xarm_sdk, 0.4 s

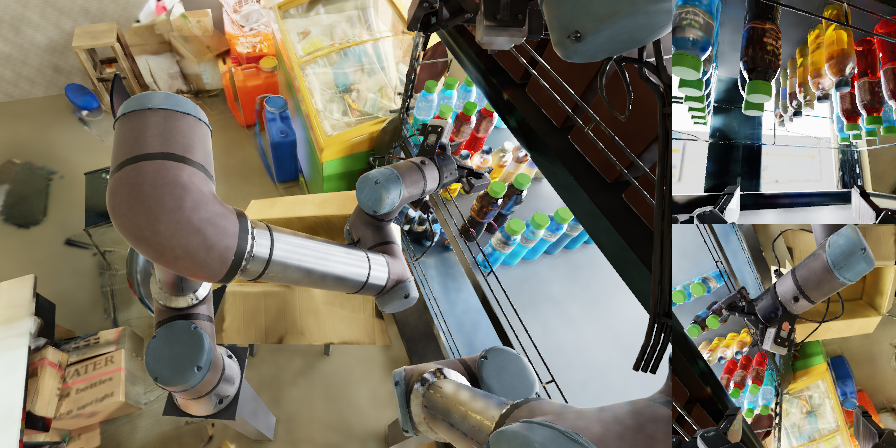R 334 -126 654, 50 -3 -86, 1 100 -2, 87. L 424 -261 356, 62 -74 -28, 77 64 3, 88. Camera -173 18 932, 57 1 -82, 6 -100 3
right.set_servo_cartesian([334.1, -126.4, 654.4, -178.6, 30.2, 179.8])
right.set_gripper_position(847)
left.set_servo_cartesian([424.3, -261.0, 356.3, 174.4, 73.9, 124.3])
left.set_gripper_position(850)

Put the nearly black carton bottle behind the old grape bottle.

finish()
